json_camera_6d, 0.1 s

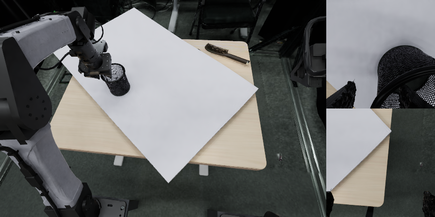R 307 -66 328, 7 2 100, 100 1 -7, 89. L -223 -125 634, 3 30 95, 100 -7 -1, 45. Camera 563, -5 -47 -88
{"right": {"position": [0.307, -0.066, 0.328], "rotation": [0.013, -1.000, 0.020, 0.998, 0.012, -0.067], "gripper": 0.089}, "left": {"position": [-0.223, -0.125, 0.634], "rotation": [-0.067, -0.951, 0.303, 0.997, -0.074, -0.011], "gripper": 0.045}}

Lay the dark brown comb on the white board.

{"right": {"position": [0.308, -0.089, 0.365], "rotation": [-0.141, -0.990, 0.009, 0.986, -0.142, -0.087], "gripper": 0.083}, "left": {"position": [-0.223, -0.134, 0.605], "rotation": [-0.067, -0.951, 0.302, 0.997, -0.074, -0.012], "gripper": 0.045}}
